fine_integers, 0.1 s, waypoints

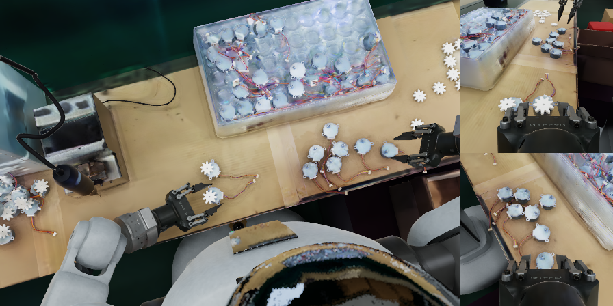R 194 -392 59, 23 41 -88, 87 -50 -1, 45. L 197 44 46, 19 -80 -57, -97 -23 0, 50. Camera 97 34 1014, 19 -5 -98, -25 -97 0
19412,-39151,5863,-24532,-14142,-6008,4451,19662,4401,4608,18561,-14773,9703,5011

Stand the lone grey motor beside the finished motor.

19407,-40108,5741,-24609,-14131,-6005,4520,19448,4397,2771,18578,-14722,9782,3612
